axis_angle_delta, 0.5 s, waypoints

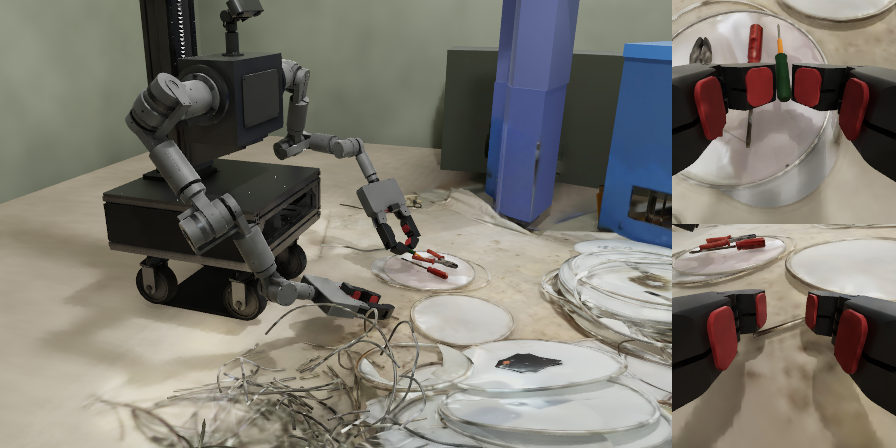R 484 18 34, 53 74 -41, 78 -62 -11, 58. L 491 344 91, 55 -30 -78, -50 -86 -3, 2. Camera 941 -1677 952, -32 88 -34, 94 34 0

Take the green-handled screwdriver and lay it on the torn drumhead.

right position: -0.1 0.2 0.1; rotation: 0.95 -0.29 -0.10 0.1; gripper: 7.4
left position: 0.0 0.4 -5.1; rotation: 0.29 0.63 0.72 0.6; gripper: 0.0
